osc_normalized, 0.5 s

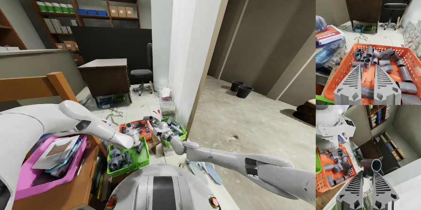R 624 74 231, 82 57 -7, 34 -37 87, 36. L 616 282 74, 67 33 -66, 46 -89 2, 53. Base. Camera 40 23 758, 84 0 -55, 0 -100 0

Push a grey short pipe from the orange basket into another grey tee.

[0.001, 0.000, 0.002, 0.000, 0.000, 0.000, 1.00, 0.043, 0.089, 0.004, 0.020, -0.003, -0.142, 0.30, 0.000, 0.000, 0.000]
